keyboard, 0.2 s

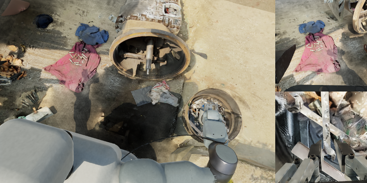R 415 1327 111, 5 100 3, 99 -4 -15, 21. L -584 844 324, 48 59 65, 81 0 -59, 101. Camera 1389, 0 97 24, 100 0 0

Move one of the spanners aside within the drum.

R> a1 f3 x1
